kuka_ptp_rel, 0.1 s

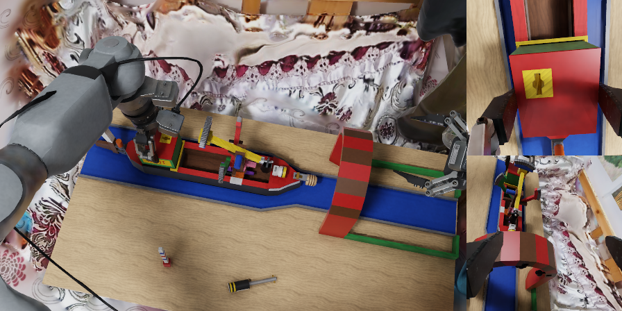R joints 70 4 -97 106 54 -3 -49, 492 -212 470, 47 73 -50, 87 -26 43, 91. L joints -39 -59 95 -60 -35 8 68, 597 231 210, -3 -10 -99, -98 18 1, 66. Camera 106 59 1290, 40 1 -92, 3 -100 0

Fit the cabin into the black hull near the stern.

R: GRIP(91.2)
L: PTP_REL {A1 -0.13, A2 0.06, A3 0.04, A4 -0.19, A5 0.11, A6 0.09, A7 0.00}
L: GRIP(24.8)
